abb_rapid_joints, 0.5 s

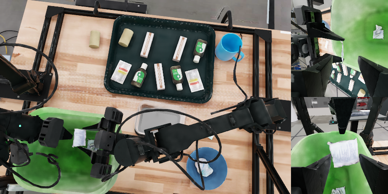R joints 24 130 127 -18 25 11, -190 162 301, 6 94 -33, 100 -7 -1, 47. L joints -52 81 99 -78 -29 49, -190 207 341, -4 -63 -77, 6 77 -63, 41. Camera -222 -1 953, 25 2 -97, 12 -99 1
T_ROB_R: MoveAbsJ [24.5,130.0,127.0,-18.2,25.4,10.7], vmax, fine, tool0;
T_ROB_R: g_MoveTo 46.7;
T_ROB_L: MoveAbsJ [-52.2,81.0,98.6,-78.2,-29.0,49.0], vmax, fine, tool0;
T_ROB_L: g_MoveTo 41.2;

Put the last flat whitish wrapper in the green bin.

T_ROB_R: MoveAbsJ [24.5,130.0,127.1,-18.2,25.4,10.7], vmax, fine, tool0;
T_ROB_R: g_MoveTo 3.6;
T_ROB_L: MoveAbsJ [-46.9,80.9,92.5,-69.9,-26.3,53.9], vmax, fine, tool0;
T_ROB_L: g_MoveTo 42.2;
